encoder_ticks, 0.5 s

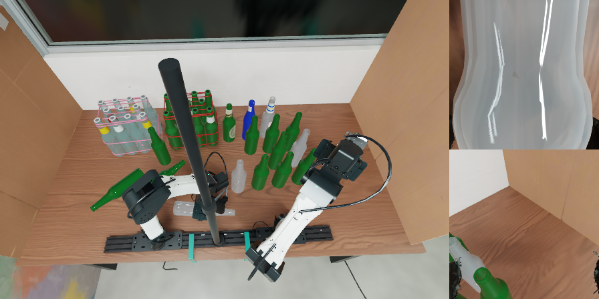R joints -45 43 73 -53 -2 0, 168 -410 405, 67 -64 -38, -69 -72 0, 91. L joints -56 96 50 -55 0 43, 126 73 31, -9 16 -98, -98 13 12, 90. Camera -200 -23 1008, 55 -1 -84, -4 -100 -1
1542,2538,2876,1448,2024,2053,91,1413,3137,2621,1426,2045,2535,90

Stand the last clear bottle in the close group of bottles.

1542,2538,2876,1448,2024,2053,91,1413,3138,2619,1428,2051,2535,91
